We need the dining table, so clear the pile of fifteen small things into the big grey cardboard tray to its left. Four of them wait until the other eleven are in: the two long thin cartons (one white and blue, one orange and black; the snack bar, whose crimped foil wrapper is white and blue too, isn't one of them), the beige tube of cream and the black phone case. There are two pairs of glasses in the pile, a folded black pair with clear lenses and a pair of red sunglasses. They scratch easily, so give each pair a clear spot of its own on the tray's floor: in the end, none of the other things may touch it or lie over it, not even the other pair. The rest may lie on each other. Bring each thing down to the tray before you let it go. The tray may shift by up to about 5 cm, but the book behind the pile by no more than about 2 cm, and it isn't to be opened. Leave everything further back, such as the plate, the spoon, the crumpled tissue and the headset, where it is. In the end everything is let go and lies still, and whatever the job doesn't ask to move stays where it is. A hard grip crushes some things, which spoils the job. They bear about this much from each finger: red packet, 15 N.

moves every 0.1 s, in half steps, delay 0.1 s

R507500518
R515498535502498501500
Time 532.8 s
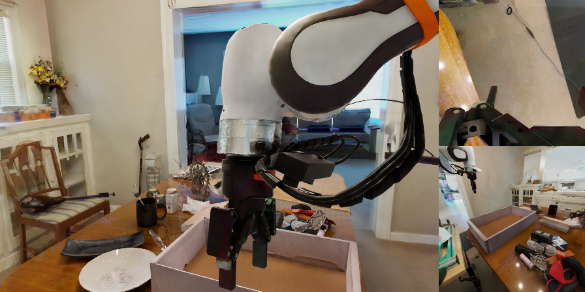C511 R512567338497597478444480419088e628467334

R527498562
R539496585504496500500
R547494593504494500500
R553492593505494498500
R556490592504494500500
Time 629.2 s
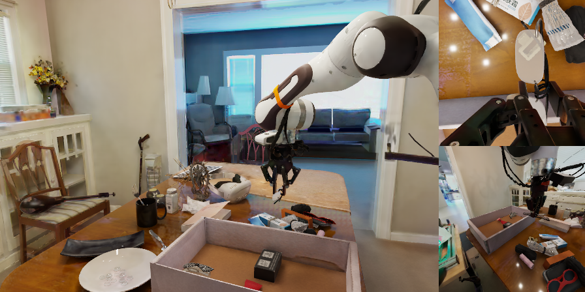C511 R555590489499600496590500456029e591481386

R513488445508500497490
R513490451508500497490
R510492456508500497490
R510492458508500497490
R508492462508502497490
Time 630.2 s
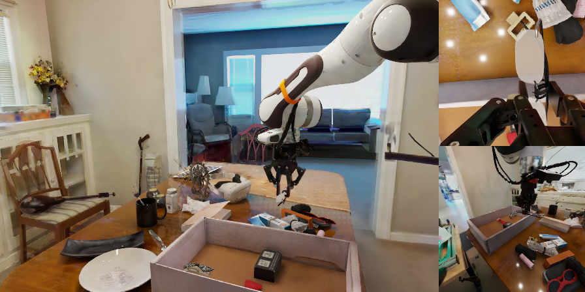C511 R556587479499600496590499456029e595475378

R507498484508500497490
R506498485508500497490
R506498485508500497490
R505498483505500498490
R505500483
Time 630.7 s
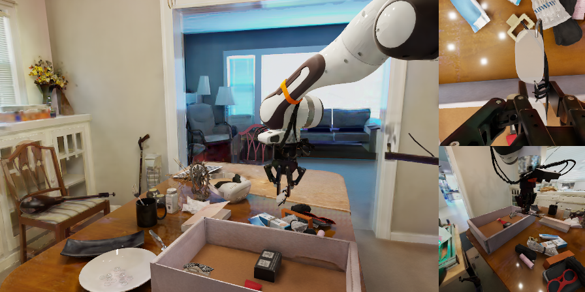C511 R556587479500600499590500456029e595474376

R505502489
R506504496
R504504502
R502504505
R499502506
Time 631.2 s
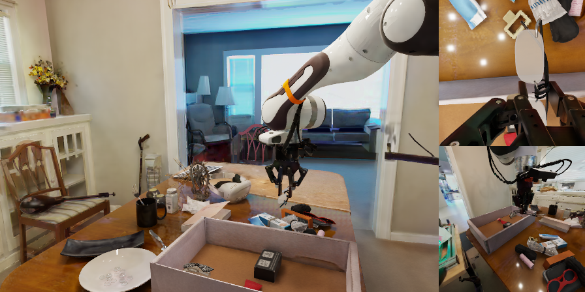C511 R557587476500600500590500456029e596473374

R498502505
R498502505
R498502505
R498502505
R498502505
R498502505
R498502505
R498502505
R498502505
R498500504
hold
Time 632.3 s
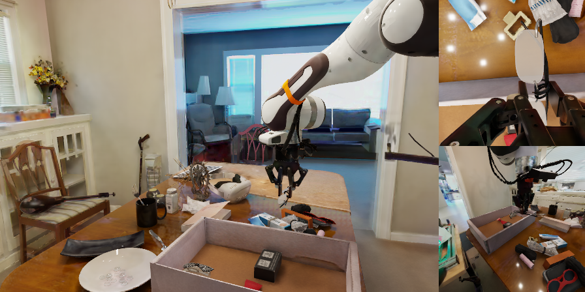C511 R557587477500600500590500456029e596473374

hold
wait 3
R501500478
R501500459
R503502429
R504502401
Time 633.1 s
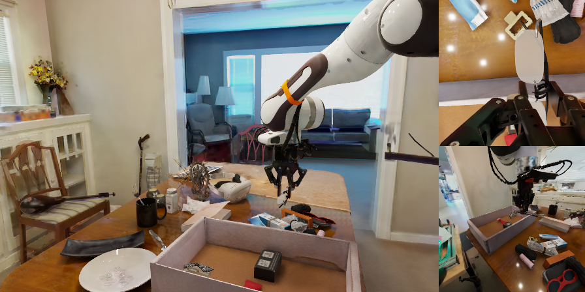C511 R556588476500600499590500457029e596473374

R507498394502500501490
R510494387
R512494383505498502490
R513494377
R510494402
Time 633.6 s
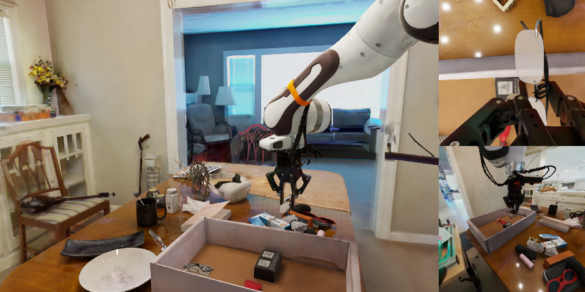C511 R556589461500600498591499458029e600469366

R510496402
R509496399506500501490
R511500389
R509498410
R511496406
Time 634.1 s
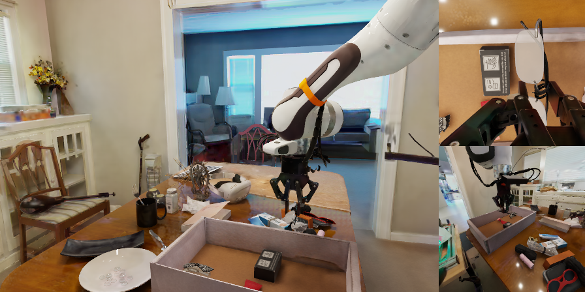C511 R556589446500600497591499459029e605466355

R509496404506500501490
R512498394
R510498413506498501490
R511498411506498501490
R512498407508500501490
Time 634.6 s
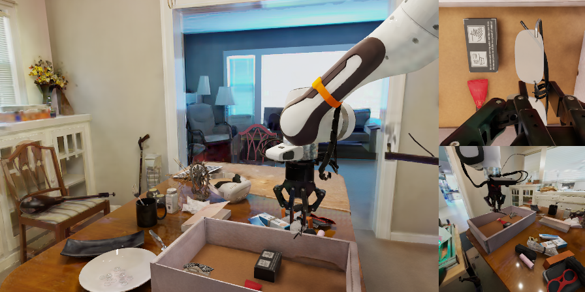C511 R556589431501600497592498461029e611465345

R513500396508500501490
R511500415508500501490
R513500412508500501490
R512502409507500503490
R512504398505500502490
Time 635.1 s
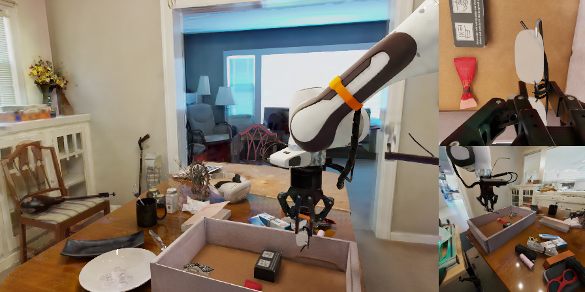C511 R556590417501600497593498462029e618465336

R512504418505502502490
R510522422505502502490
R511542424505502502490
R510558423505502502490
R505578443505504502490
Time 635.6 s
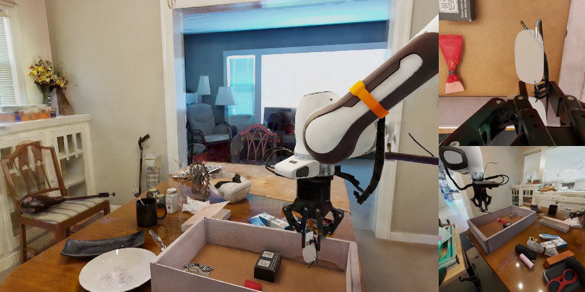C511 R557593404501600498593498464029e624467329

R502590466505504504490
R497600486503504503490
R499580493
R500586496
R499588497
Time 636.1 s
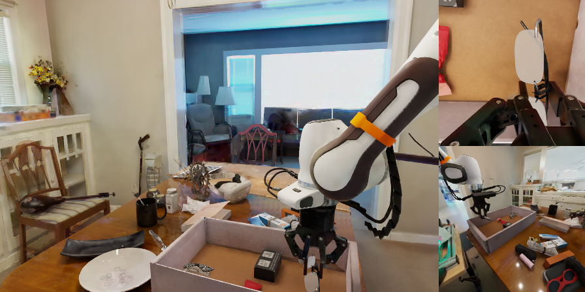C511 R557608399500600500593500464029e618466336

R500590496
R503574493
R503566493
R504556495
R502548496
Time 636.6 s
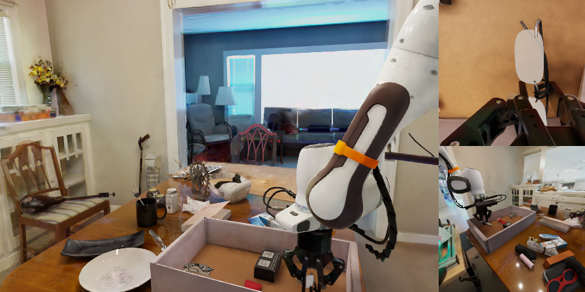C511 R556619399501600500593499463029e607465347

R503540499
R504534495
R506528496
R507524494
R507522494
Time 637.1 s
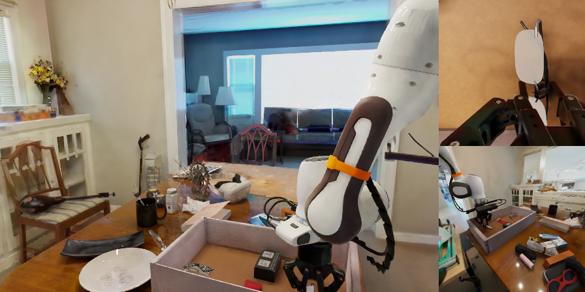C511 R557626398501600499593499462029e601466353

R507518494
R507516494
R506514496
R506510496
R505508498
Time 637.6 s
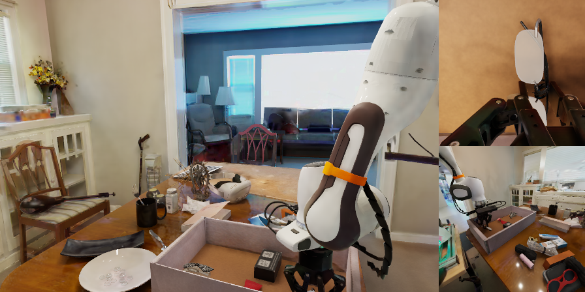C511 R557629398501600499593499462029e598467355

R505504498502500501516
R505504498502500501516
R505504498502500501516
R505504498502500501509
R503504497
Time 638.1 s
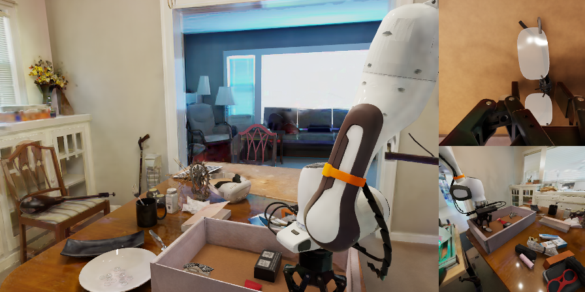C511 R557629398500600499593499462045e597467356

R503502497
R504500495
R504498495
R503498497
hold
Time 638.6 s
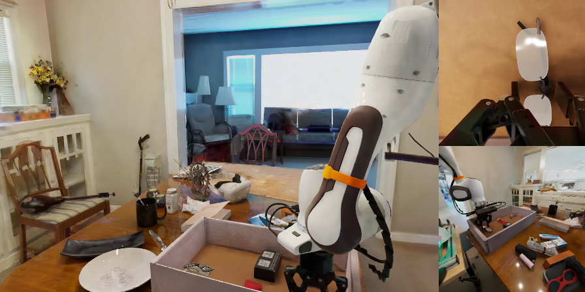C511 R558630397500600500593499462045e597468356

hold
R498496499
R498496499
R498496499
R498496499
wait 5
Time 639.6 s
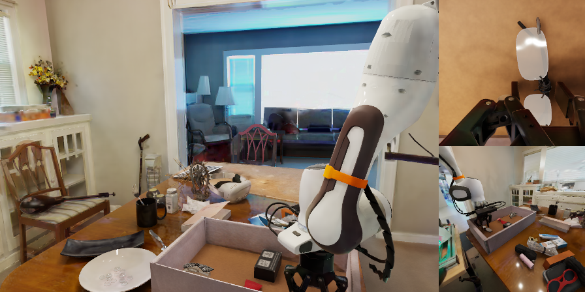C511 R558629398500600500593500463045e598467356

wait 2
R500476500
R500452500
R499418502
R498388505
R498358514
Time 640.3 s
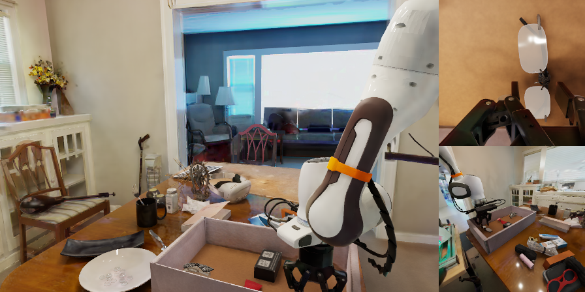C511 R557624397500600499593500464045e603466350

R497338523
R501348542504510500508
R507366560505520498508
R516408568504534495505
R522444573501546492500
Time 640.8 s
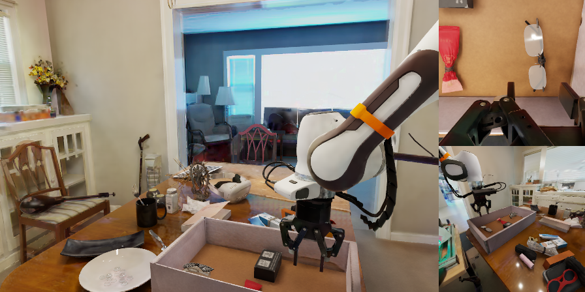C511 R554600401497600500592502460053e622466332

R524474580500554491500
R526492586499556488500
R525500592497558488500
R524506596497558488500
R522508599495560487500
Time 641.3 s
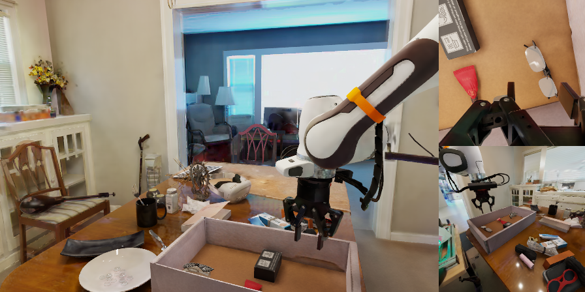C511 R557593412498600503575503434053e621466331

R520510598495560487500
R519512600495560487500
R521512601495558487500
R522512599495558487500
R524512600495558487500
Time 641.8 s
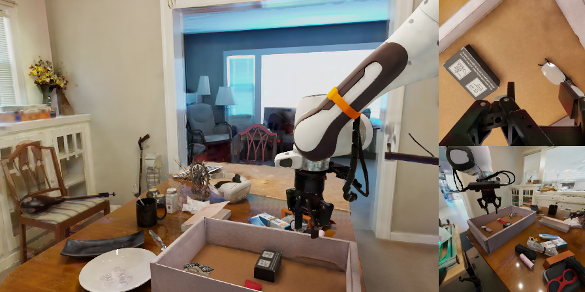C511 R560593426501600502547501412053e613465340

R524512600494560489500
R524512600494560489500
R524514600492560488500
R526514601492558488500
R526516601492558488500
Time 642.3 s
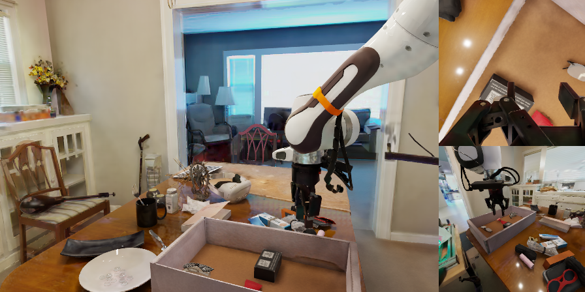C511 R563593440503600499513499401053e608465350

R528516602492558488500
R528518602492558488500
R526518601491560490500
R526518601491560490500
R526520599491560492500
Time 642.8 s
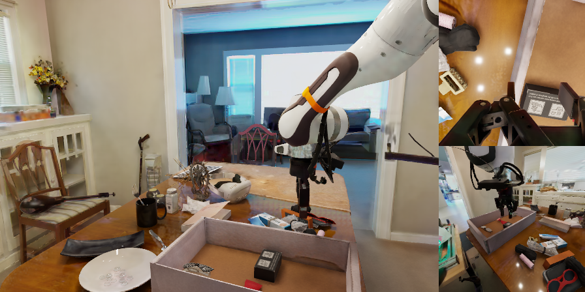C511 R566593455505600496478497403053e603468361

R525520598491560492500
R523522597490560493500
R521526597490560493500
R519528596490560493500
R521534597489560495500
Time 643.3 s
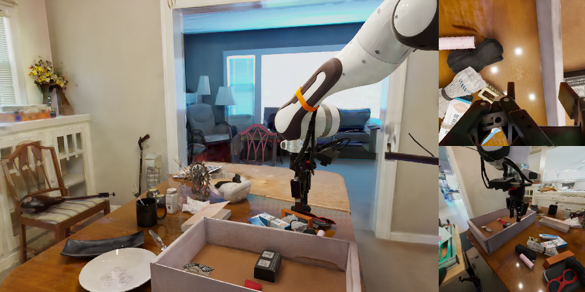C511 R569593469504600492446496416053e600472373

R520536598489560495500
R522540599489560495500
R523542602489560495500
R523546602489560495500
R521548601489560495500
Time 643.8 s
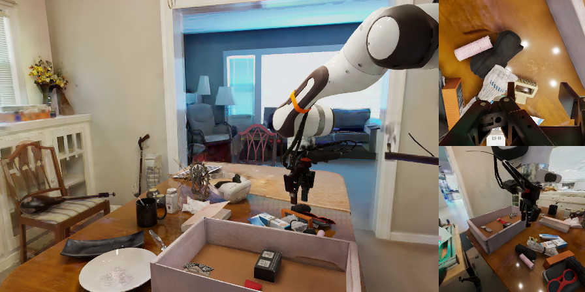C511 R571596484500599489420493440053e596479384

R523550597489560495500
R522550590489554495500
R520546574489544495500
R519544565489538495500
R517540556491532496500
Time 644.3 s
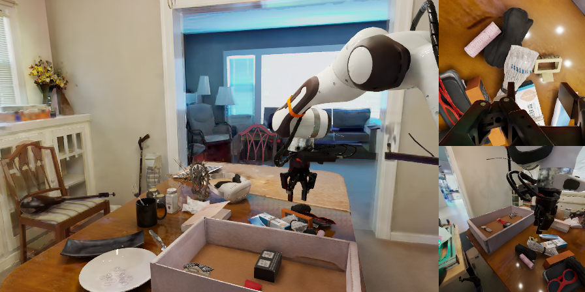C511 R573600497496599486406492468053e594487395

R518536549491530496500
R518534543493526497500
R519534537493522497500
R518532528493516497500
R517532525491516496500
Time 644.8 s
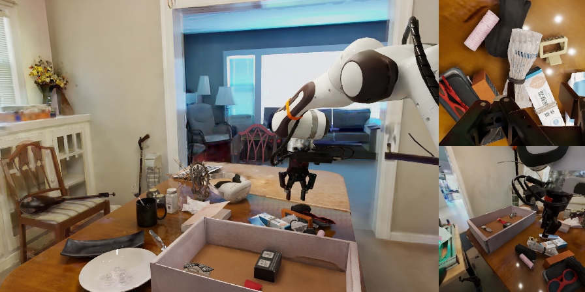C511 R573602504493599486402491482053e593493401

R517532525491516496500
R519532526493518497500
R520532524493516497500
R521532518493512497500
R519530513493508497500
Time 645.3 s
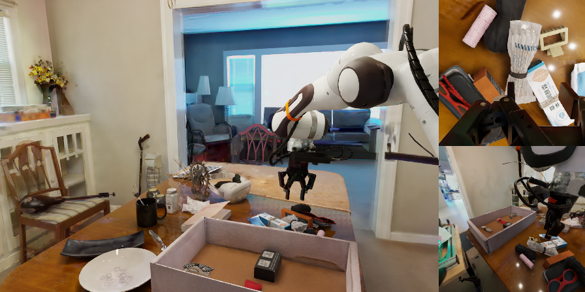C511 R574602507492599486401491489053e593495403

R518528510493506497500
R516526507493506497500
R517526505493506497500
R516524507495504498500
R512518507
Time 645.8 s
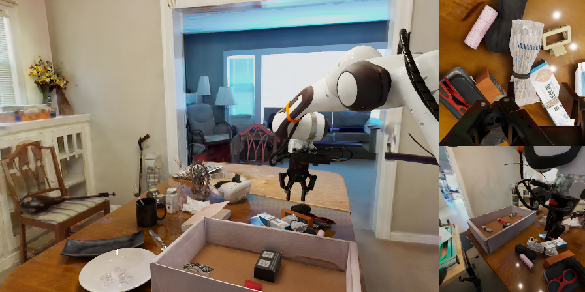C511 R575605507493598484401491491053e593497405

R507510505
hold
R496494500
R496492498
R497494497
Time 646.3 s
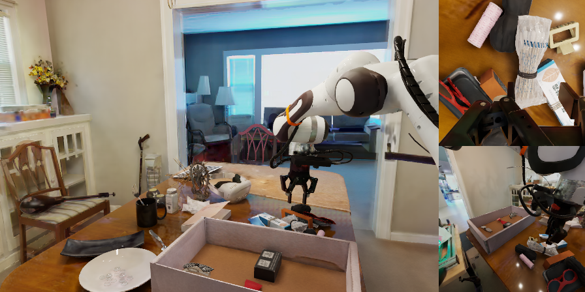C511 R576607509493598483401492492053e593500406

R498498495
R499498493
R499498493
R499500493
R499500493
R501500494
R501500494
R502498495
R502498495
R502498496
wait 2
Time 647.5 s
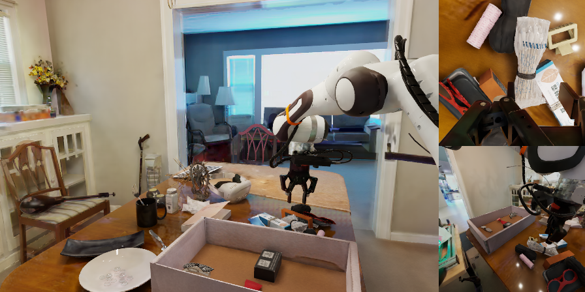C511 R576606508493598483401491492053e593499406

hold
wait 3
R497518507
R494534513
R493556510
R493578512
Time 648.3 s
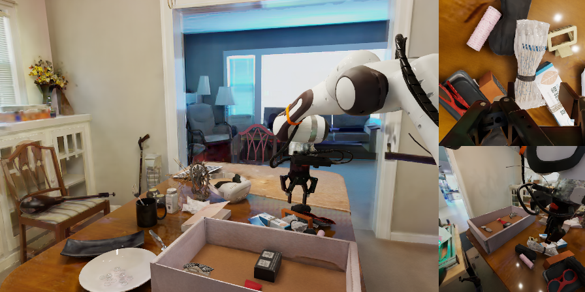C511 R576607507493598482401492492053e593500406

R493570510
R492568509
R492560509
R492544509
R492542509
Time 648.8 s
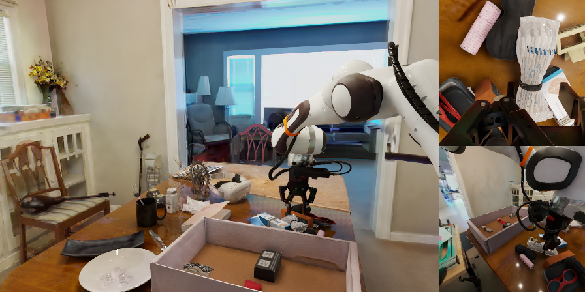C511 R575617506494598482401492492053e592503408

R492542508
R492542508
R493534510
R493532510
R493530510
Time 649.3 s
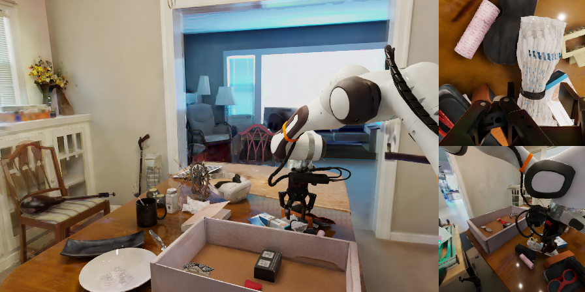C511 R575622506494598482401492493053e591504409

R493530510
R495528507
R497528503
R496524498
R497520503
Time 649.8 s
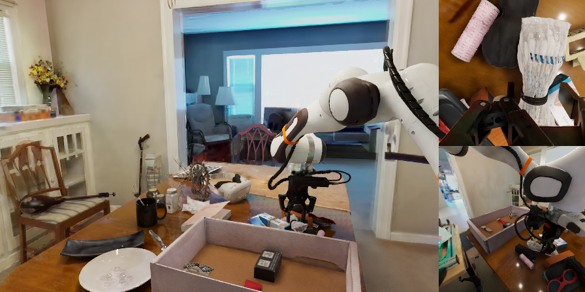C511 R575625505494598482401493493053e591505409

R496516505
R495510507
R494510508
R494508508
R494508508
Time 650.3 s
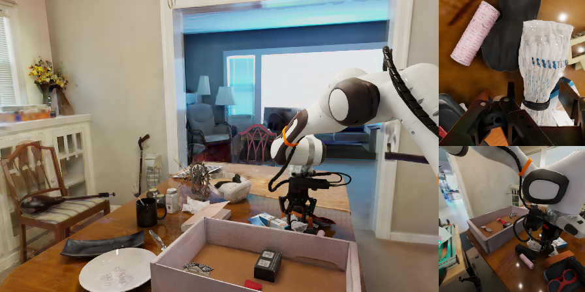C511 R575626504494598482401492493053e591505409

R497508507
R498508505
R500508504
R500506504
R500504504
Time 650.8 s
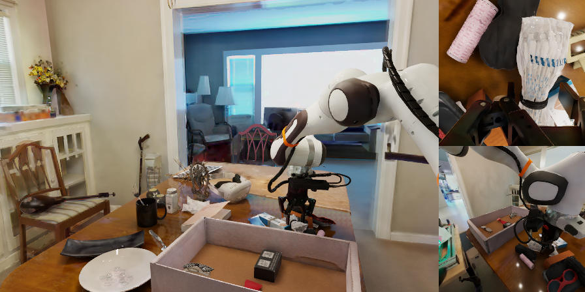C511 R574627505493598483401492492053e591505409

R500500504
R500498504
R500498504
R500498504
R500498504
R500498504
hold
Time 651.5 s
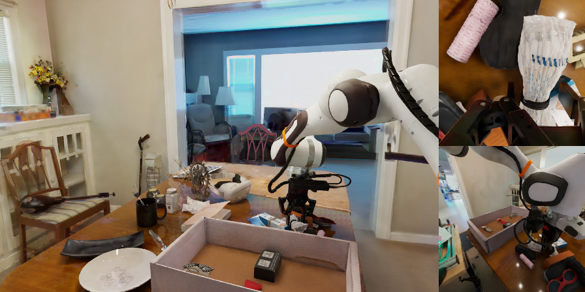C511 R575627505493598483401491492053e591505410

hold
hold
hold
hold
hold
hold
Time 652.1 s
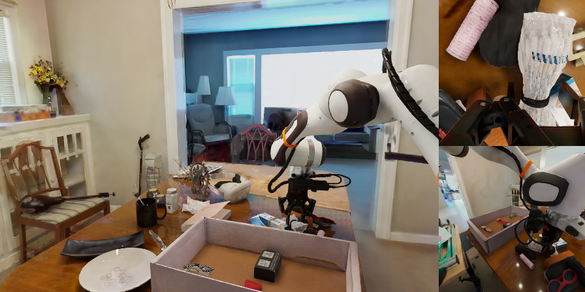C511 R574627505493598484401491492053e591506410

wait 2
R499498497498500499460
R499498497498500499460
R500498496498500499460
R502500496498500499460
R501500498500500500470
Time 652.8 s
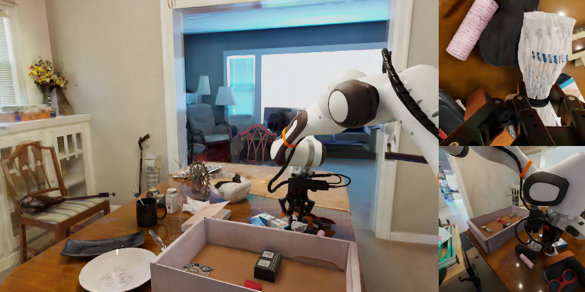C511 R574627505493598483401491492026e591506410

R501500498501500498479
R501500498501500498480
R501500498501500498480
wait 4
R502484501
R502466501
R504444502
R504422502
R503388497
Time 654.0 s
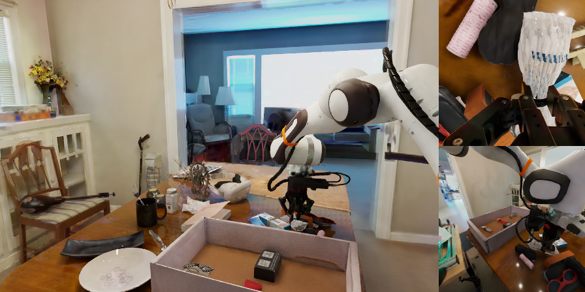C511 R574625506493598484401491491021e591504409

R503364493
R492350473501504498490
R478344455502506496490
R464378434507508494490
R455414415510508493490
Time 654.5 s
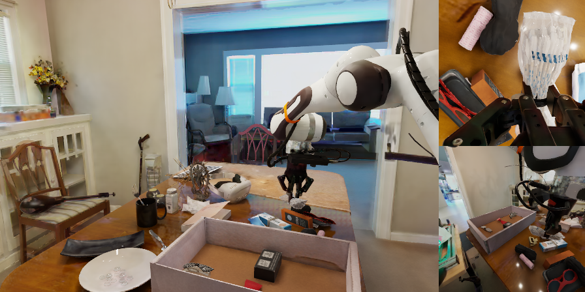C511 R571602506493599485401492491021e592495403

R452446400510510491490
R468470418510508493490
R471478422511508494490
R475480428513510495490
R476480430515510496490
